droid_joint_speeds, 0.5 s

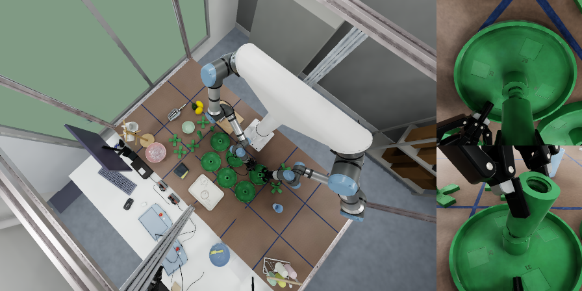R joints 14 -36 53 -15 103 0, 298 209 20, 1 75 -67, 100 -1 0, 0. L joints -16 -84 -118 -138 -84 146, 312 271 105, 35 -35 -87, 72 70 0, 41. Camera 554 -51 1503, -13 -12 -98, -67 74 0

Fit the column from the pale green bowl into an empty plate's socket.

[0.00, 0.00, 0.00, 0.00, 0.00, 0.00, 1.00, 0.18, 0.05, 0.19, -0.44, 0.33, 0.01, 1.00]
